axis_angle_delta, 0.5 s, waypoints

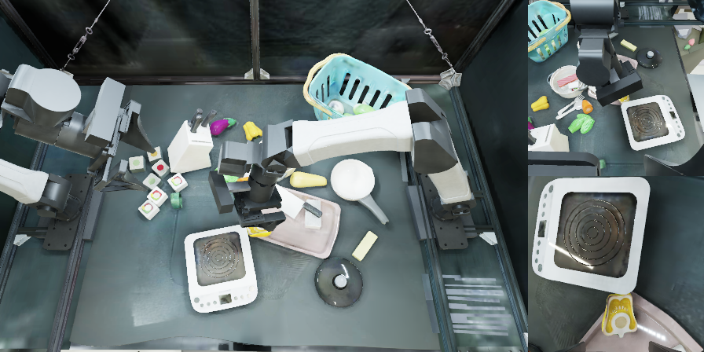R -33 -27 73, -34 24 -91, 91 34 -25, 67. L -15 191 289, -3 -75 -66, -100 4 0, 73. Camera -283 -23 827, 42 0 -91, 0 -100 0

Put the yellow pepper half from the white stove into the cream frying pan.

right position: -0.5 0.4 -3.9; rotation: -0.73 -0.47 -0.49 1.0; gripper: 6.8
left position: 0.0 0.0 0.0
